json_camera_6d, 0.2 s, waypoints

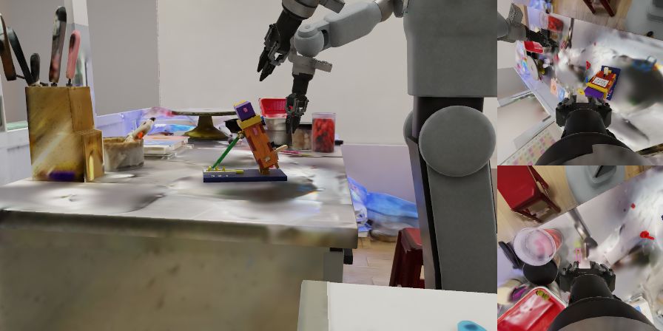R 141 -117 1551, -18 96 21, -58 7 -81, 35. L 31 -223 1125, -40 64 65, 14 75 -65, 34. Camera 236, 0 -98 -18
{"right": {"position": [0.141, -0.117, 1.551], "rotation": [0.791, 0.270, -0.549, -0.585, 0.066, -0.809], "gripper": 0.035}, "left": {"position": [0.031, -0.223, 1.125], "rotation": [0.906, 0.165, 0.389, 0.143, 0.747, -0.649], "gripper": 0.034}}

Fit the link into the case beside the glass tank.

{"right": {"position": [0.148, -0.108, 1.563], "rotation": [0.801, 0.270, -0.534, -0.580, 0.129, -0.805], "gripper": 0.034}, "left": {"position": [0.034, -0.225, 1.124], "rotation": [0.906, 0.141, 0.398, 0.143, 0.785, -0.602], "gripper": 0.034}}
